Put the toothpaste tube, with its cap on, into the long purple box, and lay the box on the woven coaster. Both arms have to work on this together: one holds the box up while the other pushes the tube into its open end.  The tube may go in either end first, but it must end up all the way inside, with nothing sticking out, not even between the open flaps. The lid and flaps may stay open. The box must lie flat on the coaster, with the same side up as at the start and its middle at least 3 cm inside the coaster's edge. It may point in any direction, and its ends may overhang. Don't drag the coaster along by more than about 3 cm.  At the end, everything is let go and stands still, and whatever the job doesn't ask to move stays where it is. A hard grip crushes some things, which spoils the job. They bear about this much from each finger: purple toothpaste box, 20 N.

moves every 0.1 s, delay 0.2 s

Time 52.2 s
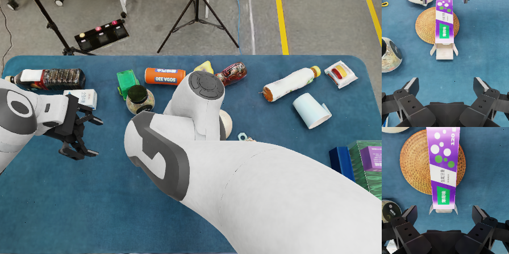C569 R487682308469595500498500400085e542553223 L442676310550587499498500400085e429549218

hold
hold
hold
hold
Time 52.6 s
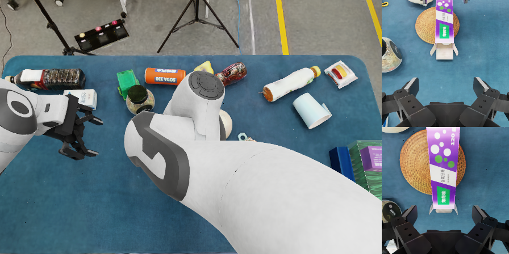C569 R487682308469595500498500400085e542553223 L442676310550587499498500400085e429549218

done
